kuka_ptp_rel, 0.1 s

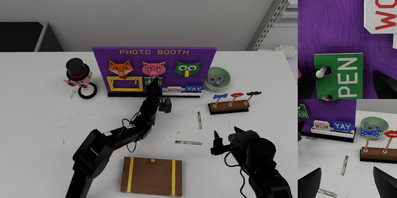R joints 10 46 52 -37 -3 -1, 269 -263 206, 85 16 -49, 19 -98 0, 72. L joints -41 126 79 50 -29 92, 520 -19 127, 98 -22 1, 1 0 -100, 69. Camera 5 0 908, 49 1 -87, 1 -100 -1

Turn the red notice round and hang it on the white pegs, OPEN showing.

R: GRIP(72.8)
L: PTP_REL {A1 -0.49, A2 -1.55, A3 -2.78, A4 1.09, A5 -0.41, A6 -0.05}
